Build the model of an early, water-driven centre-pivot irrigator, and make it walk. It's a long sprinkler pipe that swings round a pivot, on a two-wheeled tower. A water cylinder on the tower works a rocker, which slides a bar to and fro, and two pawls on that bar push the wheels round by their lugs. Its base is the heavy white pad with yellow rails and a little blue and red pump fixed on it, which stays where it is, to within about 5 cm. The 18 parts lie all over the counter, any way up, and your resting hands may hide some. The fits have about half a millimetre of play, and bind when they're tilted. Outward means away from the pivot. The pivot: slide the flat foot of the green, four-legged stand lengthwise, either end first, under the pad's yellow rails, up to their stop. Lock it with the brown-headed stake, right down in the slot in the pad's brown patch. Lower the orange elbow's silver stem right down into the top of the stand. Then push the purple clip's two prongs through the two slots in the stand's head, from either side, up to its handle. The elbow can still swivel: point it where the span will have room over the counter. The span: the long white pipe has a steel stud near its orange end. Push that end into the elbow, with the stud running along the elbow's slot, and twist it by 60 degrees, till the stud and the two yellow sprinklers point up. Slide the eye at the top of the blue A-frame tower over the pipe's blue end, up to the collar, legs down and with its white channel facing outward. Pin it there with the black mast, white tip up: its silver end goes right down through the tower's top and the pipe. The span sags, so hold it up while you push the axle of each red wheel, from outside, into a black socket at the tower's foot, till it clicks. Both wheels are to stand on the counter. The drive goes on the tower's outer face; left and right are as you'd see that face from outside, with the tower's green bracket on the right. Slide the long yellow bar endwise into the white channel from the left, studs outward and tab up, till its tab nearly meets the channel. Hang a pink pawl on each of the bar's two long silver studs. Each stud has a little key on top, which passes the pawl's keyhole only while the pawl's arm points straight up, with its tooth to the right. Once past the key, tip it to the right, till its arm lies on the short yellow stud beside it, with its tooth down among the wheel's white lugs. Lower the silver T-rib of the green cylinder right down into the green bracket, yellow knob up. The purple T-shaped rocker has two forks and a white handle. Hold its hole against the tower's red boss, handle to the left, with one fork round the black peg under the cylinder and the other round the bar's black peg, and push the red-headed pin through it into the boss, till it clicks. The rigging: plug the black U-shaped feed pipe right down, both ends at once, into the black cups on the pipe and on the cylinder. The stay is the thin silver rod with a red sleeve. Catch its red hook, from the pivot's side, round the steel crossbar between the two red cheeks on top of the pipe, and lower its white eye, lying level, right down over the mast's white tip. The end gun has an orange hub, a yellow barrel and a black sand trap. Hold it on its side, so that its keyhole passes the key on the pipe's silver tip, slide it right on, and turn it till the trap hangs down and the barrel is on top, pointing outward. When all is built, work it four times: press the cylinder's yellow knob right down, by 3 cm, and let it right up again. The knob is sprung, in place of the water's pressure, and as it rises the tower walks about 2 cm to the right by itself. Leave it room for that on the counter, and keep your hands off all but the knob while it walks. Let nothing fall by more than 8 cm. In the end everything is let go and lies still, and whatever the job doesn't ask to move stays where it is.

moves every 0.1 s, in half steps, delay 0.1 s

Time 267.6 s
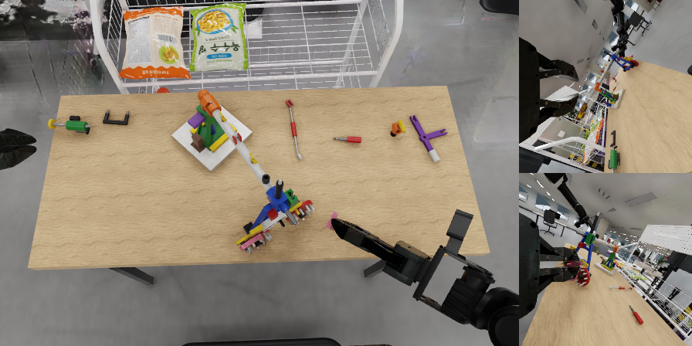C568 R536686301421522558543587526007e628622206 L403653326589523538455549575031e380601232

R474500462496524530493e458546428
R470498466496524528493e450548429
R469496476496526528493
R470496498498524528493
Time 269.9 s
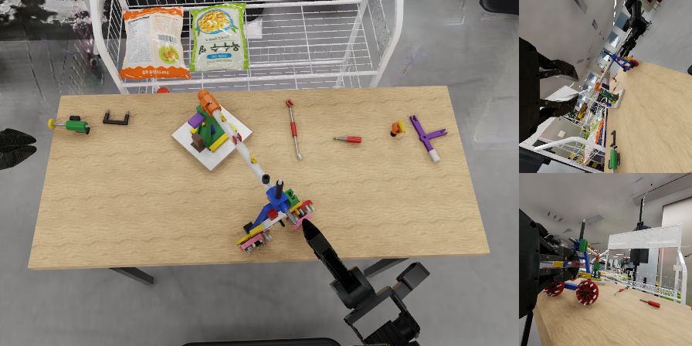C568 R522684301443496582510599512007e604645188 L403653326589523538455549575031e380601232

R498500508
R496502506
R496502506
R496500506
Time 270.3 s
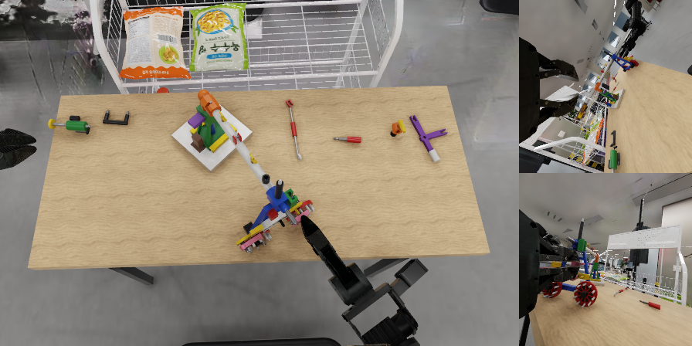C568 R521684303443495582510599512007e603645189 L403653326589523538455549575031e380601232

R496500506
R496500506
R494502506
R494502508
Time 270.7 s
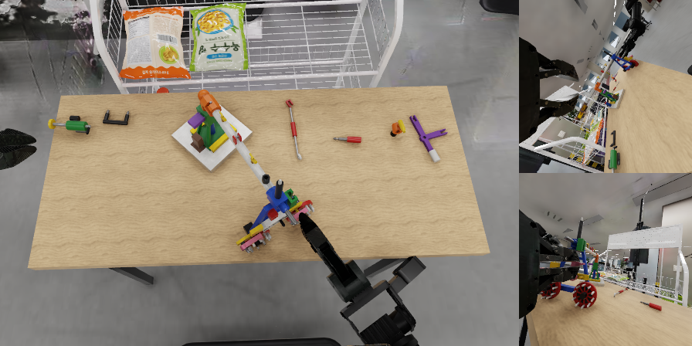C568 R520683304443495582510599512007e602646189 L403653326589523538455549575031e380601232

R494502506
R496500506
R496502506
R496502506
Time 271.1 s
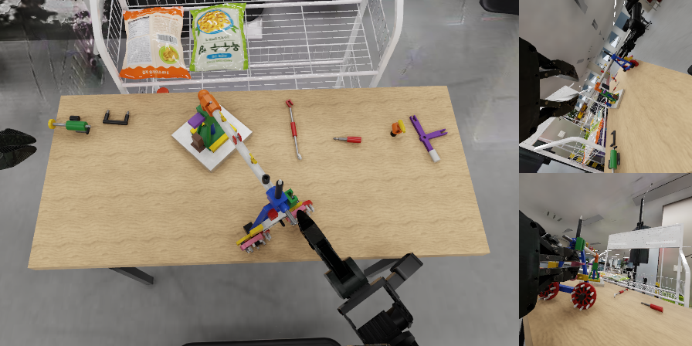C568 R519683306443495582510599512007e602647190 L403653326589523538455549575031e380601232

R496502506
R496500506
R496500504
hold
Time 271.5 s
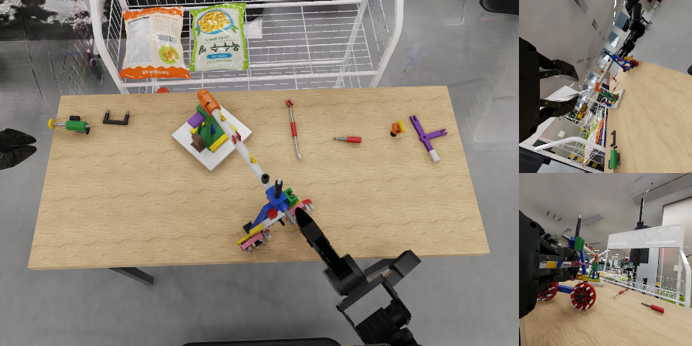C568 R519683307443496582510599512007e601648191 L403653326589523538455549575031e380601232

hold
hold
hold
R504502502491498510493
R508502504485498521493
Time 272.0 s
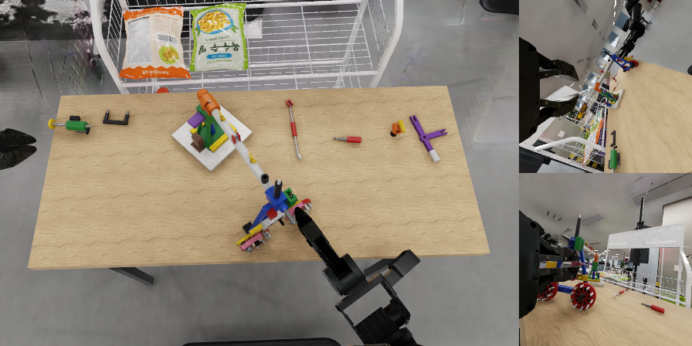C568 R518684307443496582508599511007e601648191 L403653326589523538455549575031e380601232

R512502507485498525493
R512504507485498525493
R512504509483498523493
R512504509483500523493
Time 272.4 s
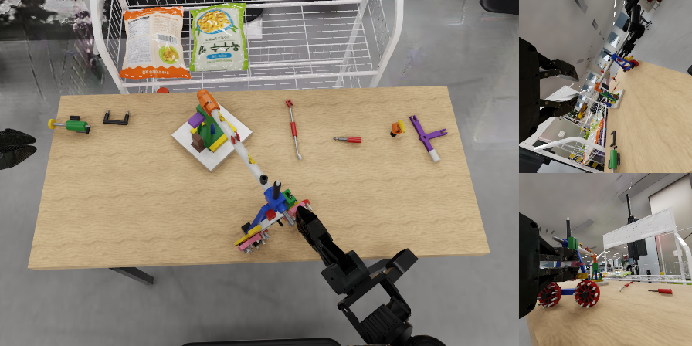C568 R520684308442495581489599498007e602648193 L403653326589523538455549575031e380601232

R512504507485500525493
R512506507485498525493
R512506507485498525493
R512506507485500525493
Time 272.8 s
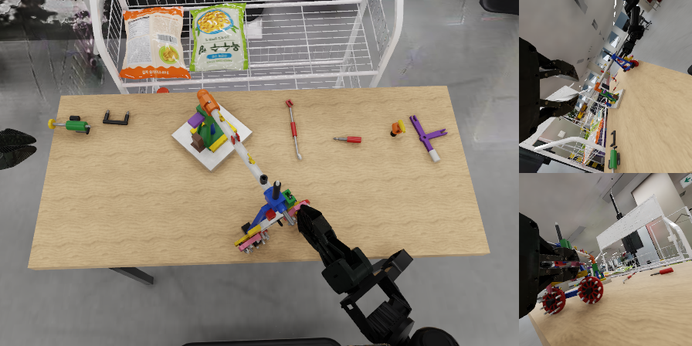C568 R521685309442494581470594485007e602648194 L403653326589523538455549575031e380601232

R508506504491500514493
R506502504
R504500504
R504500502
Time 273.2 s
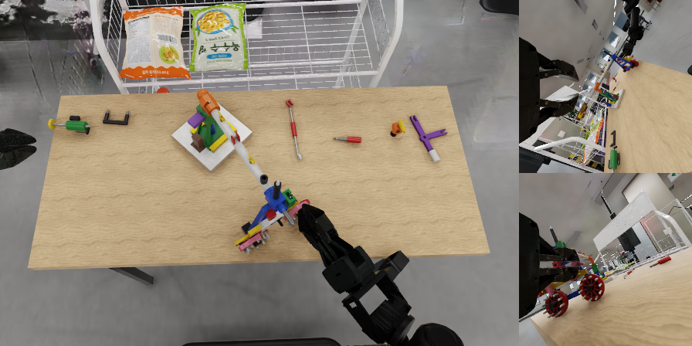C568 R522686309442494581463591480007e602648195 L403653326589523538455549575031e380601232

R504500502
R504500502
R504500502
R504500502
R504500502
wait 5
R500500500500500500524
R500500500500500500524
R500500500500500500519
R500500500500500500508
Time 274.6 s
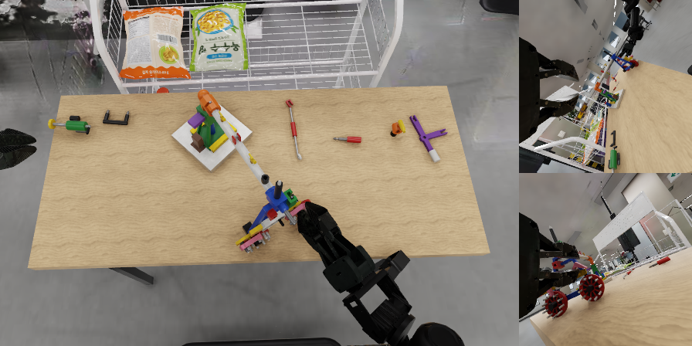C568 R522686310442494582463591480025e602648195 L403653326589523538455549575031e380601232

hold
hold
hold
hold
R509500488 L479508515502486492509
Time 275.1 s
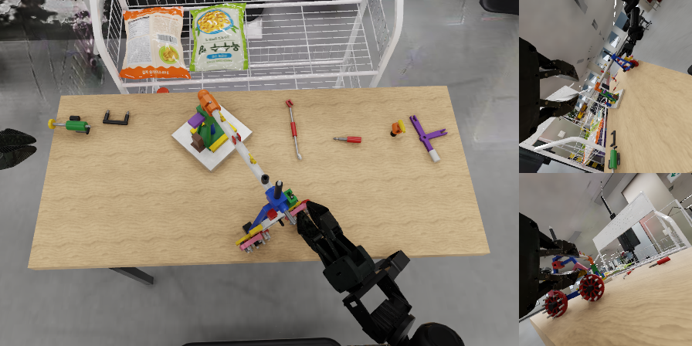C568 R522686310442494582463591480030e602648195 L403653326589523538455549575031e380601232

R515500479 L460514530505472486509
R520500465 L452526533505466488507
R522496457498496502500 L454524533505464486500
R516468467496482502500 L458524530503468486500
